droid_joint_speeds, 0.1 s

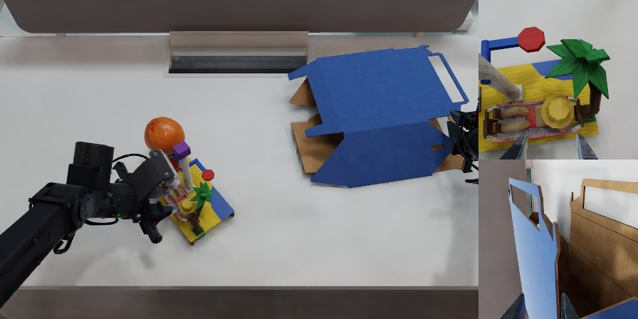R joints -21 125 83 16 -28 77, 583 -439 104, 90 16 -41, -40 -7 -91, 27. L joints -10 91 62 -26 32 41, 373 149 126, 36 -60 -71, -86 -51 -1, 36. Camera -3 10 867, 53 1 -85, 1 -100 -1

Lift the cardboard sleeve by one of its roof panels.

[0.00, 0.00, 0.00, 0.00, 0.00, 0.00, 0.68, 0.16, -0.01, 0.51, -0.09, 0.17, -0.35, 0.53]
